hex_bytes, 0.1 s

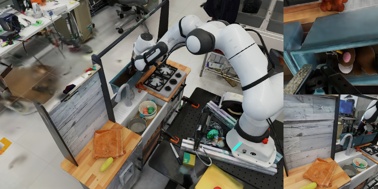R -66 1006 1090, -27 94 22, -66 -2 -75, 64. Camera 1267, 0 75 66, 100 0 0

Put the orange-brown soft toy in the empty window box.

80B8058038008008004BA
